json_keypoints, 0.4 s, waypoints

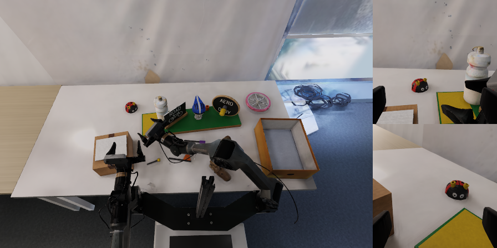R 337 260 126, 62 77 -18, 79 -60 16, 96. L 186 310 225, 100 7 -2, 7 -100 -3, 99. Camera -196 46 966, 55 1 -84, 0 -100 -1
{"right": {"points": [263.3, 168.2, 147.1, 291.8, 294.6, 116.5, 382.8, 225.8, 135.2]}, "left": {"points": [66.8, 301.7, 227.0, 190.8, 251.3, 223.0, 182.2, 369.5, 226.1]}}

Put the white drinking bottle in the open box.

{"right": {"points": [283.1, 135.9, 171.2, 301.3, 251.5, 108.4, 386.1, 219.5, 177.4]}}
